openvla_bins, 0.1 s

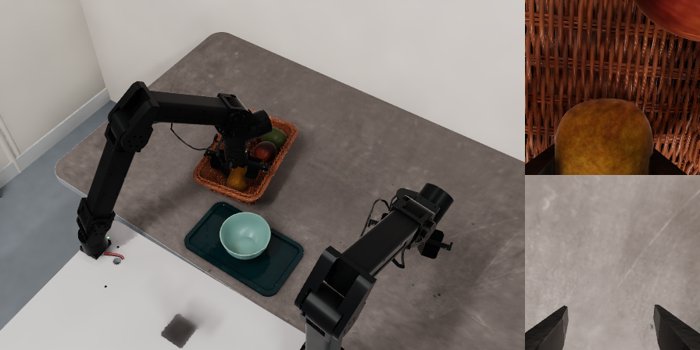R 319 143 1198, 17 23 96, 92 30 -23, 52. L -65 11 1432, 2 62 79, 94 26 -22, 49. Camera 1154, 0 -63 -78

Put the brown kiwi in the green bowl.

128 128 128 128 128 128 154 128 125 123 128 128 128 23
